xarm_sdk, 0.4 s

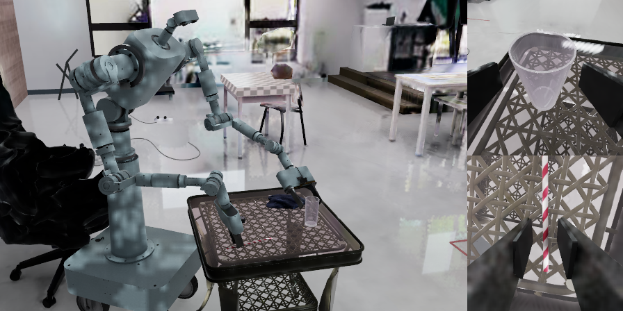R 486 -233 22, 20 21 -96, 70 -72 -1, 28. L 710 61 98, 62 -59 -51, -69 -72 0, 88. Camera 995 -1677 943, -32 88 -34, 94 34 0
right.set_servo_cartesian([486.4, -232.6, 22.3, -179.6, -16.8, 44.1])
right.set_gripper_position(269)
left.set_servo_cartesian([710.1, 61.0, 97.7, -179.5, -59.3, -44.1])
left.set_gripper_position(848)

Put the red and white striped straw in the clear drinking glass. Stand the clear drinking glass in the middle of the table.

right.set_servo_cartesian([486.4, -231.3, 19.3, -179.8, -16.6, 44.0])
right.set_gripper_position(257)
left.set_servo_cartesian([725.3, 47.2, 89.5, -179.7, -59.3, -44.0])
